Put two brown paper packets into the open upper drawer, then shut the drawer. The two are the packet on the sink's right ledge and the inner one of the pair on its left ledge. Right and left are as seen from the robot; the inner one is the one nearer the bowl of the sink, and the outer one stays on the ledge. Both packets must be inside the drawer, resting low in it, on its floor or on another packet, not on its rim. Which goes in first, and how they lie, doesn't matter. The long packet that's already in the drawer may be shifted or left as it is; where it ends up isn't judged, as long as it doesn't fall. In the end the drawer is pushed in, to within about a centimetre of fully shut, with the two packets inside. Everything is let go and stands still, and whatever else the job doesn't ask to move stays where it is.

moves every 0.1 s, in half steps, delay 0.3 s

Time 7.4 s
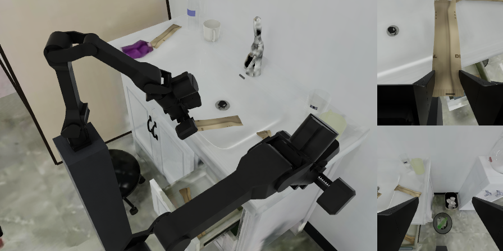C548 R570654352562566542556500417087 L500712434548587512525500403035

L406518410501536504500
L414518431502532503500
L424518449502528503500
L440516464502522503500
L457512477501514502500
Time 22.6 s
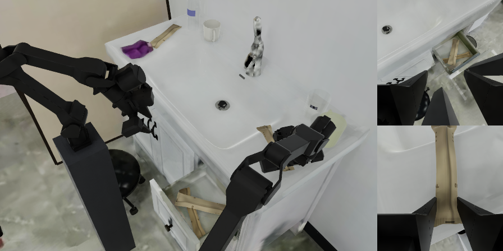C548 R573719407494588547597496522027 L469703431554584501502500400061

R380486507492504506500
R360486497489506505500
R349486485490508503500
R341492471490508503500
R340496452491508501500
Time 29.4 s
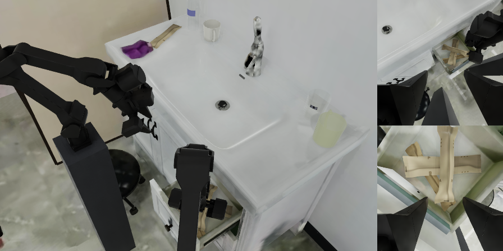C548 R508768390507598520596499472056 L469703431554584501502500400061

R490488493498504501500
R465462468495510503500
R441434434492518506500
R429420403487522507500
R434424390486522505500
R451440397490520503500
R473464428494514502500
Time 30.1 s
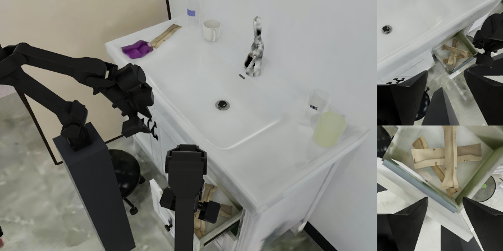C548 R500759382506598516594500465056 L469703431554584501502500400061

R491486470498506501500
R498496494
hold
hold
hold
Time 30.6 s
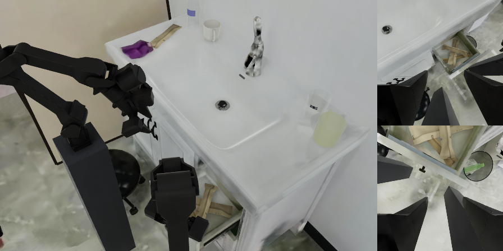C548 R492748365506599509588499453056 L469703431554584501502500400061

R502512499
R504540499494498502500
R507570495491496504500
R507586490491494504500
R507582485492494503500
R505556489495496503500
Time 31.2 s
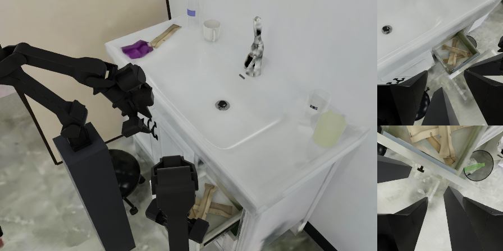C548 R492753364506600507589498454056 L469703431554584501502500400061

R502524496
R500504500
hold
hold
hold
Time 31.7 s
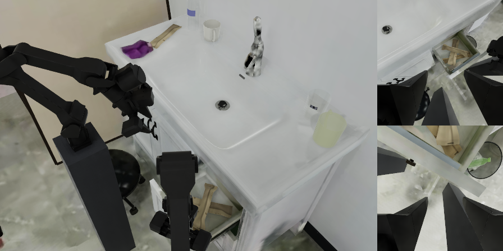C548 R494766362502600502590499457056 L469703431554584501502500400061

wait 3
R506504508502500499500
R517514527508504494500
R533528550518508487500
R550538570526512481500
R500500500500500500500
R500500500500500500500
hold
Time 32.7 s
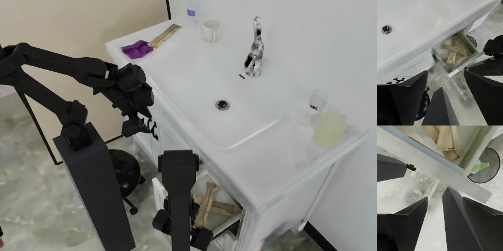C548 R496770364506600505589497455056 L469703431554584501502500400061

R511508512505502497500
R503498508
hold
hold
hold
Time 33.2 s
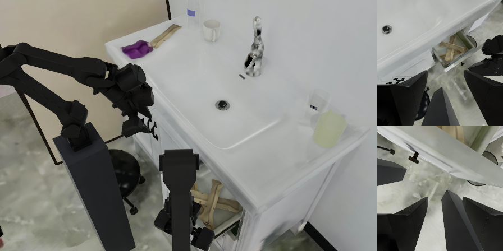C548 R497771366508599508589497454055 L469703431554584501502500400061

R507504510503502498500
R511510519507504495500
R516512526508504494500
R515510521508504494500
R517510520508504494500
R517510520509504496500
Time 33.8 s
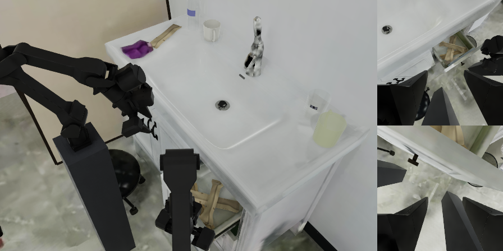C548 R499772368510599511589496454055 L469703431554584501502500400061

R512508516506504498500
R512506513505504497500
R514508517507504495500
R518510519508504494500
R521510522510506493500
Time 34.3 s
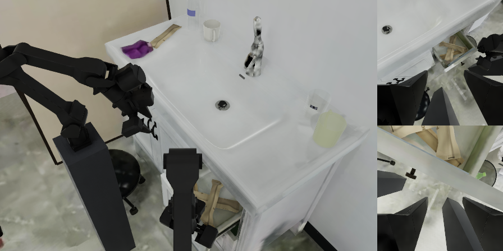C548 R502774373514598517587496450055 L469703431554584501502500400061

R522510524510506493500
R522510524510506493500
R522510524510506493500
R514506517507504495500
R516504516507504495500
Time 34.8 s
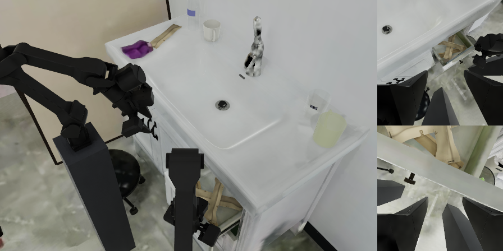C548 R506777377519596522585495447055 L469703431554584501502500400061

R520506518509506496500
R524508520511508495500
R525508521510508493500
R523510518510506493500
R524508520510506493500
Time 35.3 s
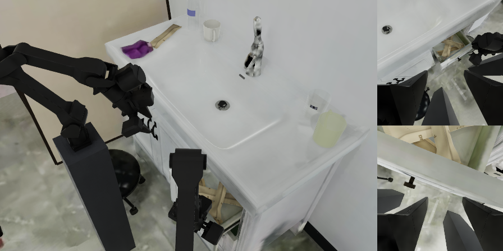C548 R510779381524593528582496443055 L469703431554584501502500400061

R526508519510508493500
R526506519510508493500
R526508516511506492500
R528508515511508492500
R528508515510508493500
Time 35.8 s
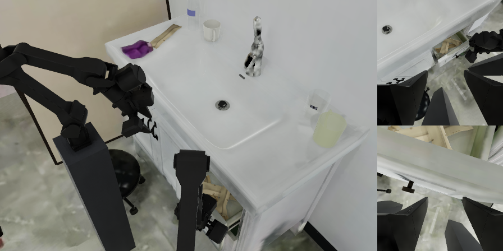C548 R516782386531589534579496438055 L469703431554584501502500400061

R524504513508508494500
R523504511508508494500
R524504510510508493500
R525506507510508493500
R523506508508506494500
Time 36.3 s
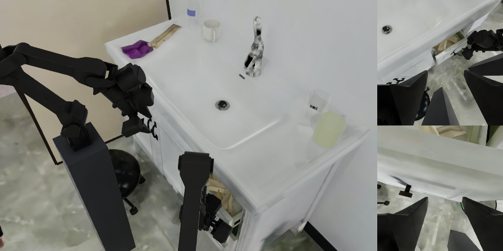C548 R521784389538584539575497434055 L469703431554584501502500400061

R520506508507504493500
R517508507505500494500
R513508508505498497500
R513508508505498497500
R510508507505500497500
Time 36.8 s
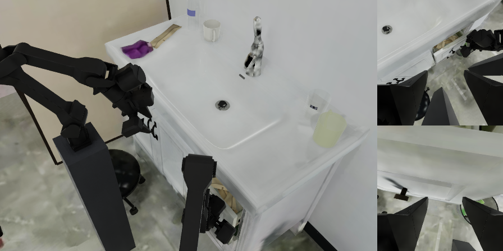C548 R526785391545579543571498430055 L469703431554584501502500400061

R511506505504500495500
R507504503
R507504503
R508504504502500499500
R509504506503498498500
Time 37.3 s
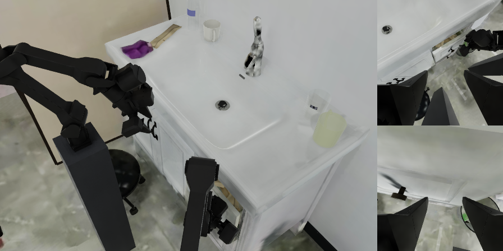C548 R529787393547576546572498431055 L469703431554584501502500400061

R508506504503498498500
R506506505503500498500
R508504504503500498500
R508504504503500498500
R508504504503500498500
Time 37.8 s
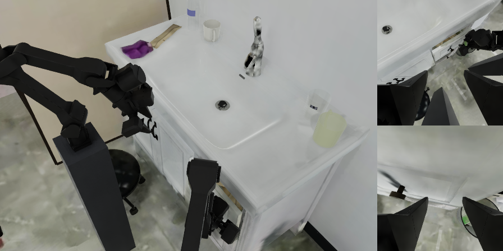C548 R531788394547574548573498431055 L469703431554584501502500400061

R508504504503498498500
R507504507503498498500
R506504505
R504502502
R504500502
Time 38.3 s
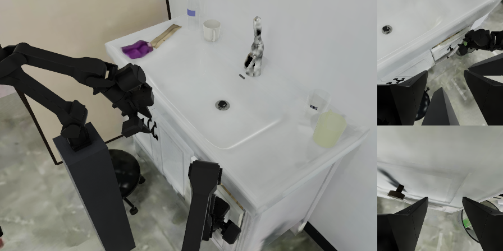C548 R532789395548572550573499432055 L469703431554584501502500400061

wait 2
R492492496
R468476479497494502500
R442460453493490507500
R428450433490486510500
R434452432491488509500
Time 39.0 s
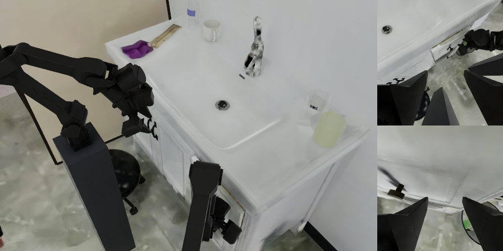C548 R532789394548571551574499432055 L469703431554584501502500400061

R455466451495492506500
R482486478
R498496497
hold
hold
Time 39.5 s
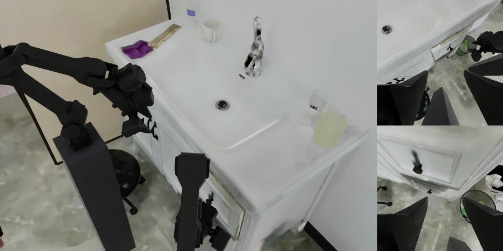C548 R518778382539577550579499439055 L469703431554584501502500400061

hold
hold
hold
hold
hold
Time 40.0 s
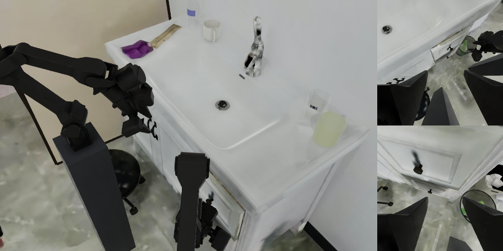C548 R518778382539577551579500439055 L469703431554584501502500400061

hold
hold
hold
hold
hold
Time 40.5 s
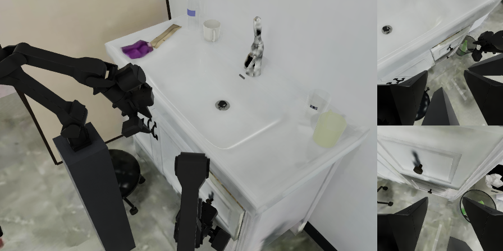C548 R518778382539577550579500439055 L469703431554584501502500400061

hold
hold
hold
hold
hold
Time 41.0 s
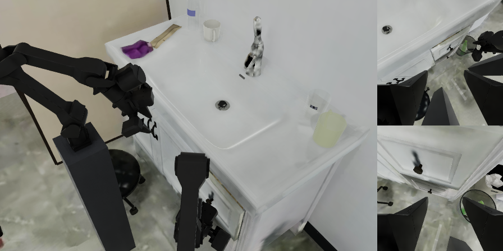C548 R518778382539577550579500439055 L469703431554584501502500400061

done
